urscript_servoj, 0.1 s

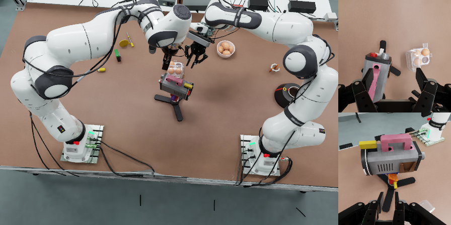R joints -3 31 44 -98 19 102 -119, 381 -74 245, -62 34 -71, 48 88 1, 26. L joints -45 8 -14 -99 10 100 -146, 327 56 342, 7 18 -98, 99 -12 5, 78. Camera -302 10 1276, 36 1 -93, 6 -100 1
servoj([-0.0545, 0.5387, 0.7735, -1.7051, 0.3387, 1.7829, -2.0737]) # right
rq_move(180) # right
servoj([-0.7882, 0.1345, -0.2413, -1.7276, 0.1674, 1.7475, -2.5502]) # left
rq_move(29) # left

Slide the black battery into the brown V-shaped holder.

servoj([-0.7454, 0.0712, -0.2102, -1.8163, 0.1428, 1.8013, -2.5120]) # left
